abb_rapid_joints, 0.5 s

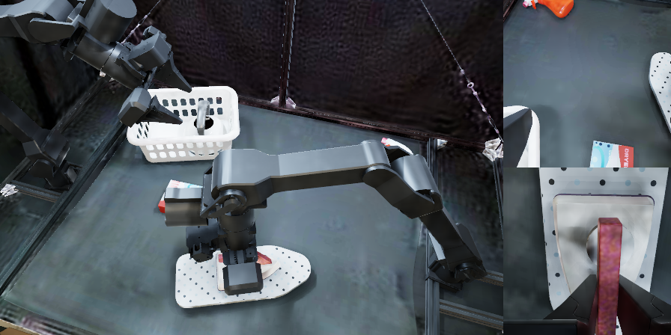R joints 28 127 118 -81 0 -6, -123 -50 112, 0 -1 -100, 92 39 0, 8. L joints 0 70 76 -47 -1 0, 63 116 295, 14 -74 -66, -98 -19 0, 86. Camera -405 -153 745, 61 17 -78, 27 -96 0
T_ROB_R: MoveAbsJ [27.7,127.0,118.0,-81.4,-0.3,-6.0], vmax, fine, tool0;
T_ROB_R: g_MoveTo 8.1;
T_ROB_L: MoveAbsJ [0.3,70.3,75.7,-46.5,-0.6,-0.4], vmax, fine, tool0;
T_ROB_L: g_MoveTo 85.8;

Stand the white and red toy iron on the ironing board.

T_ROB_R: MoveAbsJ [27.3,126.3,115.2,-78.9,-0.8,-6.5], vmax, fine, tool0;
T_ROB_R: g_MoveTo 0.0;
